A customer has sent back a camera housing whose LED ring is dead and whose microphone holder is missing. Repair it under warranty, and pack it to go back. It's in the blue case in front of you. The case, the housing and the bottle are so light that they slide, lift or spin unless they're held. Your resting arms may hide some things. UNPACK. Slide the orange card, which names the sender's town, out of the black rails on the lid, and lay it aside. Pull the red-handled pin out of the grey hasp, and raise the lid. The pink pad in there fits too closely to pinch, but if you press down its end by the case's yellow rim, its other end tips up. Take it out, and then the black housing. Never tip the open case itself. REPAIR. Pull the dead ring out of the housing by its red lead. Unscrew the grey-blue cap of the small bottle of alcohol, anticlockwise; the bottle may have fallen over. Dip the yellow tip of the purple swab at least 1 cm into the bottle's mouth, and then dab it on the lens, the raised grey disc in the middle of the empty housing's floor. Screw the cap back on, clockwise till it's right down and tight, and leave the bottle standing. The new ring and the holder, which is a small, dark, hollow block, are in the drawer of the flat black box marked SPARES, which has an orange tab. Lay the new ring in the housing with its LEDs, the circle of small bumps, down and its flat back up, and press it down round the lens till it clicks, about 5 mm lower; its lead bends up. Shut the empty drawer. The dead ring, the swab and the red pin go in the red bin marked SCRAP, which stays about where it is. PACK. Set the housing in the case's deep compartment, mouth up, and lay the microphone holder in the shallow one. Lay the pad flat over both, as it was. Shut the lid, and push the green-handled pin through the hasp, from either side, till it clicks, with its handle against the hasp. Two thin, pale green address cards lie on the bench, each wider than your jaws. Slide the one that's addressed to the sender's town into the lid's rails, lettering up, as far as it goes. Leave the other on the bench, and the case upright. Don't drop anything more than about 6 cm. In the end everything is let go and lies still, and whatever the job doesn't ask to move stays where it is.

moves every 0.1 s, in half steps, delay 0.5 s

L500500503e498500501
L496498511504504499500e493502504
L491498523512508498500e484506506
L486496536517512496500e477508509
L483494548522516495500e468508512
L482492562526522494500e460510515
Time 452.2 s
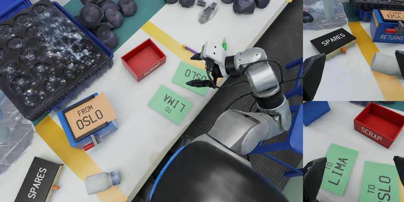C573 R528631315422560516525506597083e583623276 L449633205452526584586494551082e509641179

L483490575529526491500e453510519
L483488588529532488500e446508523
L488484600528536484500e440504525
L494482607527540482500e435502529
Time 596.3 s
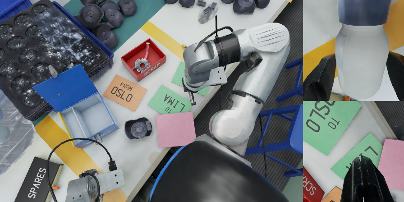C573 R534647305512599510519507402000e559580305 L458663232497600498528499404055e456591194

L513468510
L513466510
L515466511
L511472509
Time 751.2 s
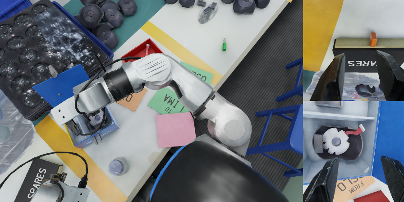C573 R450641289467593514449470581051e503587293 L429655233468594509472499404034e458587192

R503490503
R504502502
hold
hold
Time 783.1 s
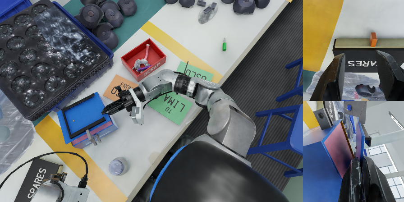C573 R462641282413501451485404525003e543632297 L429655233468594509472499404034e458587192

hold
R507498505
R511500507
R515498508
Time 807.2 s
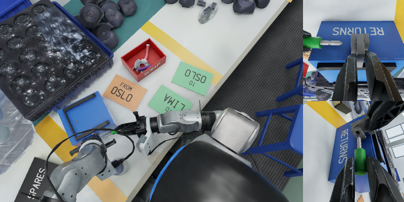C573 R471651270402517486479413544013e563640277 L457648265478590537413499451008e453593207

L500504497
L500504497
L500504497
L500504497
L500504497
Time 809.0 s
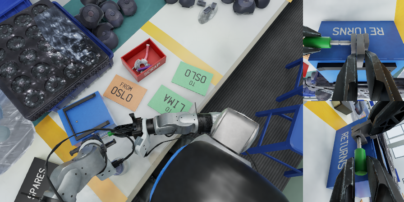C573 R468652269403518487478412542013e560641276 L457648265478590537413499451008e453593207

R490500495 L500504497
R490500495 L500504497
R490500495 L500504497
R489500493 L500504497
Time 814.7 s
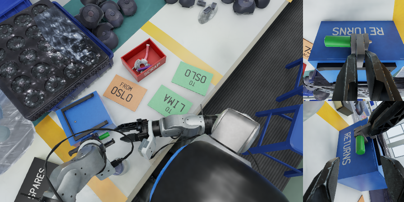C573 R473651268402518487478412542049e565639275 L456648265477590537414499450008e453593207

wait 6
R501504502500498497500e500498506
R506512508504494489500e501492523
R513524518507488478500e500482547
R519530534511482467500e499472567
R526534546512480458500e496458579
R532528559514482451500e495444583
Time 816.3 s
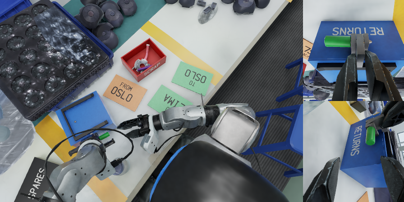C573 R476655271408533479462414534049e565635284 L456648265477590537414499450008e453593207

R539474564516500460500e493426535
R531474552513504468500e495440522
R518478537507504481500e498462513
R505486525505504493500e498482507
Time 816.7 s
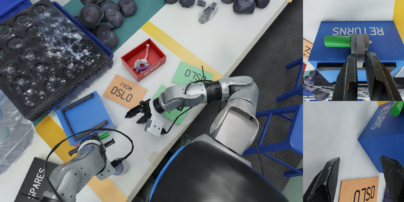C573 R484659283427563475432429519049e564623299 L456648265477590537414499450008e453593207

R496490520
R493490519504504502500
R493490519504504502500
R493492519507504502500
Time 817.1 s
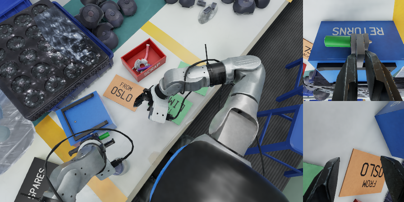C573 R492656291445581479416446511049e563611305 L456648265477590537414499450008e453593207

R493492519507504502500
R494494518504504502500
R496496511
R500498506
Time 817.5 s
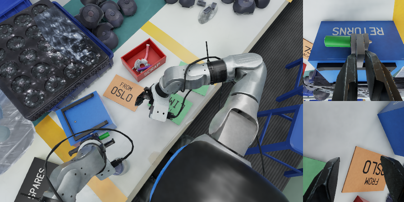C573 R493656292447582479415448512049e563609306 L456648265477590537414499450008e453593207

hold
hold
hold
hold
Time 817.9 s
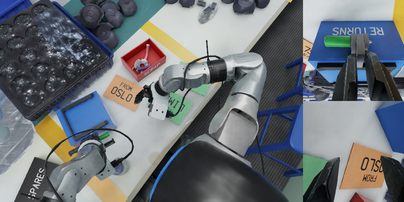C573 R492655294446582481416448512049e563609306 L456648265477590537414499450008e453593207

hold
R504504507500504497500e498500501
R512516529498514486500e497496503
R526532562495532473500e493494504
R547544589488548458500e490490506
R568548605483564449500e488486508
R582542609477574446500e487482509
R595530603472582445500e487482509
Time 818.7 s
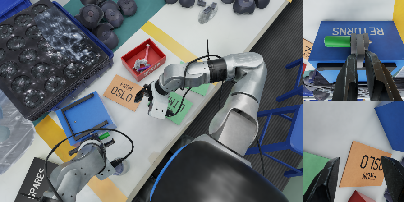C573 R492655295447583482415448513049e563608306 L456648265477590537414499450008e453593207

R599516589469586451500e488482508
R595502572465586459500e490482506
R583492555467580468500e491482505
R566484541471570478500e491484505
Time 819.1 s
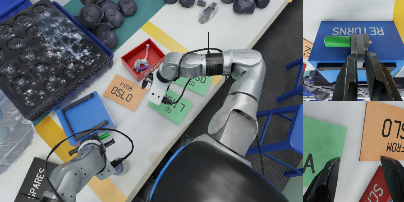C573 R502662313468594490414475546049e561606307 L456648265477590537414499450008e453593207

R549484527474556485500e494488502
R531486518482538491500e496492501
R516492510492520496500e498494501
R510496505497510497500
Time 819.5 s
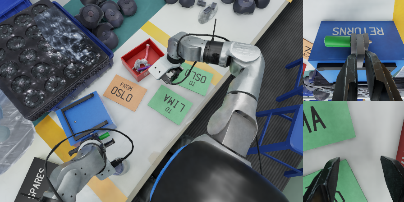C573 R516664325486598484440504580049e559603308 L456648265477590537414499450008e453593207

R505498503
R504498505
R501498504
R501498504
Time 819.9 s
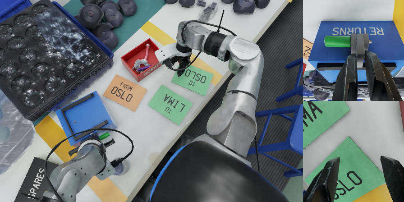C573 R523661329488596475466520592049e558601309 L456648265477590537414499450008e453593207

R503498503
hold
hold
hold
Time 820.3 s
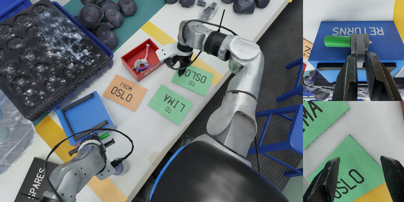C573 R523661329488596474468521592049e558601309 L456648265477590537414499450008e453593207

hold
hold
hold
hold
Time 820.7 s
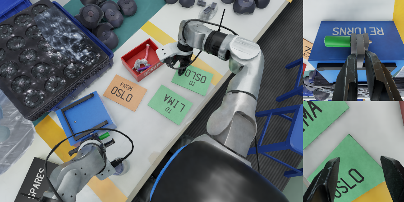C573 R524661330488596474469521593049e558601309 L456648265477590537414499450008e453593207

R500512500501500502484
R500524500501500502484
R500534500500498500491
R499536498
R501538502
R501534502
R501522502
R503510500
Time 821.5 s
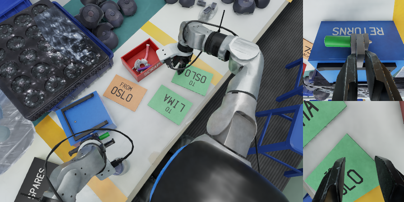C573 R523664330487596474469521593034e557603309 L456648265477590537414499450008e453593207

R515508493
R525508489
R531508481
R532508478
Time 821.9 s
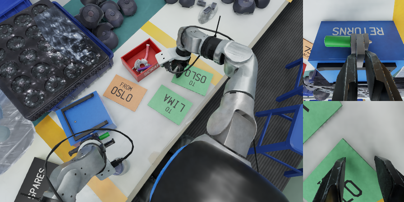C573 R523669330487596474469521593034e556605309 L456648265477590537414499450008e453593207

R530508477
R530508477
R532508476
R532508476
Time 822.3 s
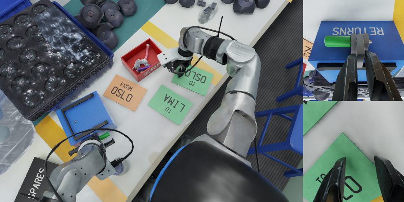C573 R526669330488596476469519593034e558604308 L456648265477590537414499450008e453593207

R520508480
R519508482
R520508480
R526508478
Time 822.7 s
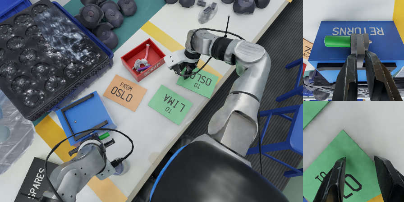C573 R532669327488596477469519593034e562601307 L456648265477590537414499450008e453593207

R524508479
R523508481
R520508483
R520508483
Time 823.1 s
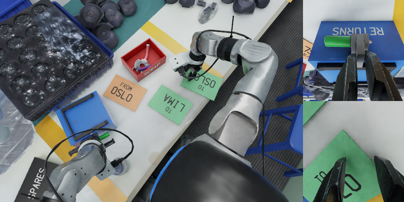C573 R535669326487596477469518593034e565599306 L456648265477590537414499450008e453593207

R520508483
R520508483
R518508484
R517508486
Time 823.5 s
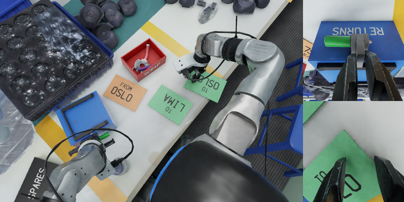C573 R538669324487596476468518593034e566596305 L456648265477590537414499450008e453593207

R518508487
R520508486
R521508485
R520508486
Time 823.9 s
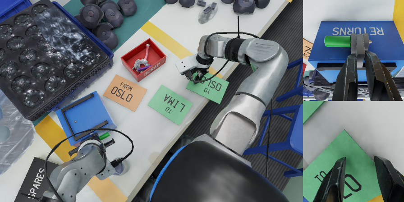C573 R540669323487596476468518593034e567595305 L456648265477590537414499450008e453593207

R520508486
R520508486
R521508485
R521508485
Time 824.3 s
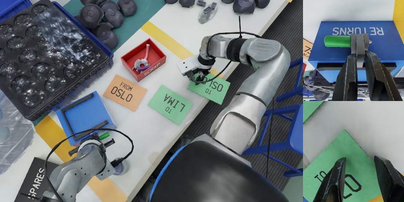C573 R542669322487596476468518593034e567594304 L456648265477590537414499450008e453593207

R520508486
R515508487
R512508490
R512508490
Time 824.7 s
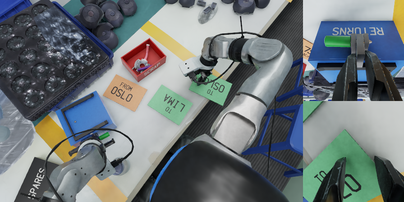C573 R543669321487596476468518593034e568592304 L456648265477590537414499450008e453593207

R512508490
R514508488
R512508490
R511506491
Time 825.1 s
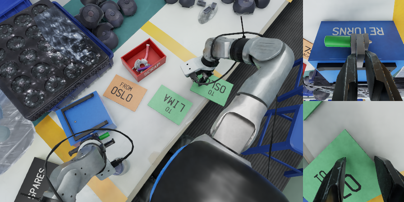C573 R544669321486596476468518593033e568592304 L456648265477590537414499450008e453593207

R508506491
R508506491
R509506492
R509506492
R508506491
R508506491
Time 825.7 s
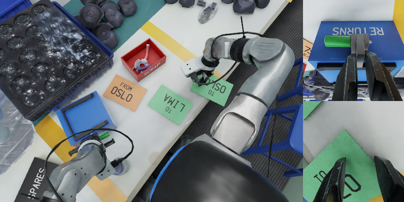C573 R544669321486596477467518593033e568591304 L456648265477590537414499450008e453593207

R508506491
R508506494
R509506492
R509506492
R505494493
R500482494
R497474497
R487466506
R482464507
R481464508
R480464507
R481466508
R479464510
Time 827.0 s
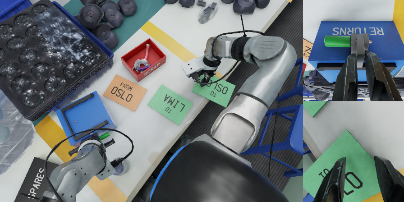C573 R545667320489596474469522593033e567589303 L456648265477590537414499450008e453593207

R481464511
R479462512
R481468511
R484478509
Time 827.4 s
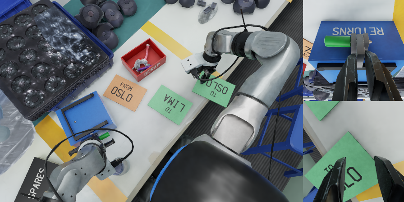C573 R544660320490596474469522593033e566584303 L456648265477590537414499450008e453593207

R490488506
R490492506
R490492506
R491492508
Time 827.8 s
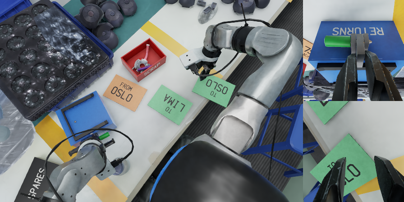C573 R542655321489596473469522593033e565582302 L456648265477590537414499450008e453593207

R491492508
R492494506
R495496504
R498498504
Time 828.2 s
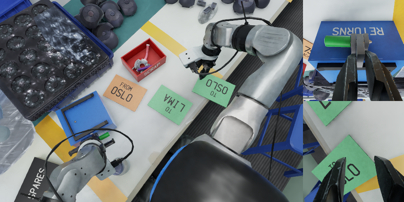C573 R542654321489596473470522593033e564581302 L456648265477590537414499450008e453593207

hold
hold
hold
hold
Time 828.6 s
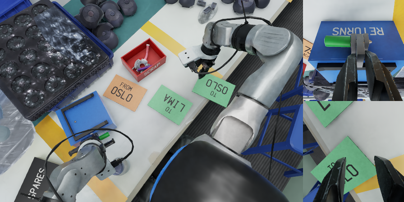C573 R541654322488596474469521593033e564581302 L456648265477590537414499450008e453593207

R498504501501498502500e500502500
R495508507507494505500e501504502
R489514515512488511500e503510503
R484522524519482516500e507518505
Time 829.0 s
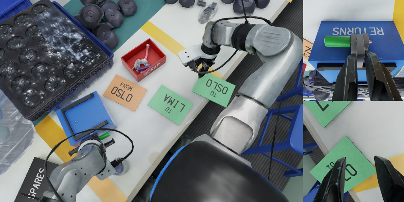C573 R540653322488596475469521593033e564581302 L456648265477590537414499450008e453593207

R482526528524478522500e511524504
R480524532528474526500e514524501
R481518530530474532500e520528499
R476510528532474538500e529530494
R466490531536474545500e532526488
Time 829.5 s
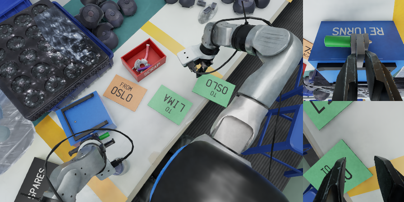C573 R538655324484596478464515592033e565582302 L456648265477590537414499450008e453593207

R462470535540476550500e532522486
R484466524535480544500e531514481
R502464512531482539500e533510477
R510456505528486536500e532504476
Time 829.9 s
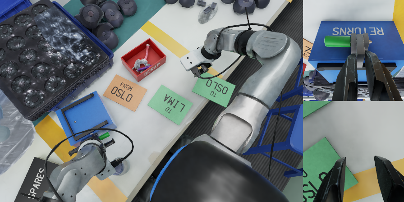C573 R539662327472595490450495587033e568587302 L456648265477590537414499450008e453593207

R520456496525488529500e530498474
R520454496521490524500e526494475
R517456496518492521500e522494479
R518466493513494515500e517494483
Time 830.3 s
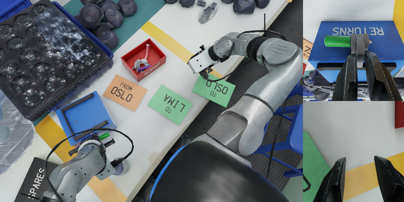C573 R537658332448585504447464576033e574590299 L456648265477590537414499450008e453593207

R512478492508498509500e511494488
R503488497502500506500e505498493
R502494499
hold
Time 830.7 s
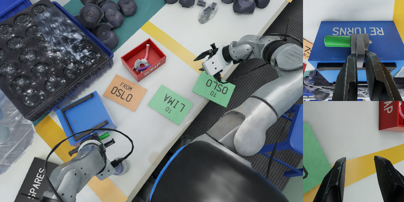C573 R541652331437577511448448568033e579589295 L456648265477590537414499450008e453593207

R506502498
R504502499
R506502498
hold
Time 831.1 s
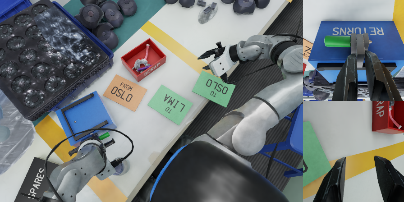C573 R543648331433573513449442564033e580589293 L456648265477590537414499450008e453593207

hold
hold
hold
hold
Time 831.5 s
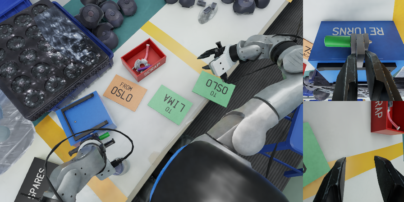C573 R543648330433573513450442564033e580589293 L456648265477590537414499450008e453593207

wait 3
R503502500e502500499
R511506501503506500500e508502494
R527514501506512500500e515506484
R540522498508518501500e523508475
R547526497513520502500e525512468
R559530489517524501500e530514458
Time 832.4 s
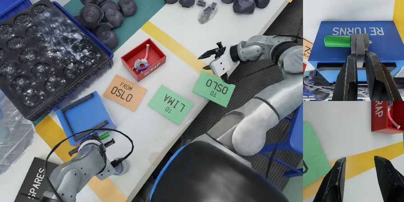C573 R543648330433573513450443565033e581589293 L456648265477590537414499450008e453593207

R568532484518526500500e531514450
R570530477523526499500e531514444
R569526473527526501500e529516439
R568522463528524499500e525514431
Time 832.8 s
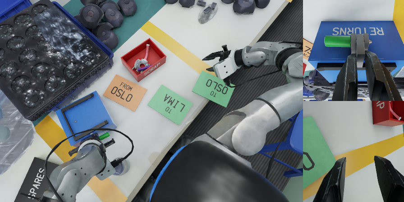C573 R548651330433571521458439567033e584590289 L456648265477590537414499450008e453593207

R562514458533522498500e520514428
R552504453536518499500e516512426
R543494448538514499500e510512426
R533486446540510500500e503510426
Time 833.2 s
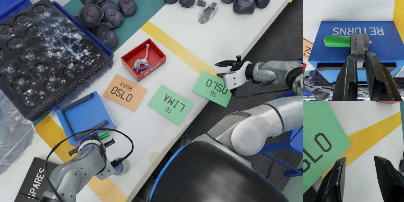C573 R560655327437565542472430566033e589593280 L456648265477590537414499450008e453593207

R521480445540506500500e499508430
R513476447537504500500e494506437
R506472448536502499500e490502442
R501472452531500497500e489500449
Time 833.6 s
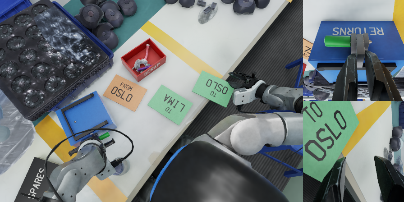C573 R571657320444552565485417554033e593596266 L456648265477590537414499450008e453593207

R496474459527498498500e489500459
R494480468520496499500e491498468
R496486477512496498500e494498481
R498494486505496496500e497494490
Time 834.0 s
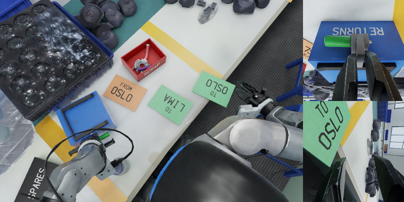C573 R575653311449533579491406533033e592599254 L456648265477590537414499450008e453593207

R499496493
R500498494
R500498494
R502498496
